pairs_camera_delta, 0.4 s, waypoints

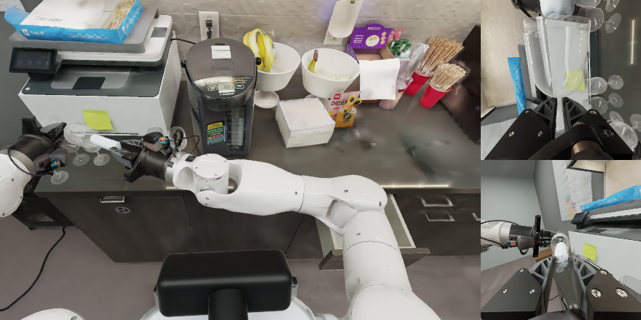R -303 -32 654, -92 -29 26, 39 -60 70, 14. L -463 -81 693, 4 -56 83, -11 82 56, 7. Camera 756, 4 -61 -79

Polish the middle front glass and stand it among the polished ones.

R: position x=+1 y=+0 z=+2 rotation rx=+39.8 ry=+12.9 rz=-11.5 grip=-14 | L: position x=+36 y=+16 z=-16 rotation rx=+0.0 ry=+0.1 rz=+0.1 grip=-7
